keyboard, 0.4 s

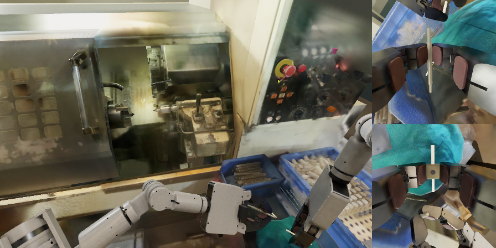R 381 688 247, -16 97 -19, -58 -25 -77, 29. L 320 690 337, 89 45 13, -23 66 -71, 18. Base. Camera 797, 0 60 80, 100 0 0

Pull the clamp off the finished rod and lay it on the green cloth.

R> a1 f23 s4 q3 l1 L> d1 s1 i3 e2 j1 x1
